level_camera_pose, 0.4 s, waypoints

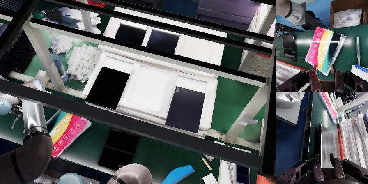R -91 1454 298, -9 56 82, 19 -80 57, 39. L -504 1310 575, 42 90 -5, -86 42 27, 47. Camera 1493, 0 89 46, 100 0 0
R477864324491556582519420557039 L374827394542590495414542527047

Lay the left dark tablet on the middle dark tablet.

R478864319492557582519420557039 L374827394542590495413542528046
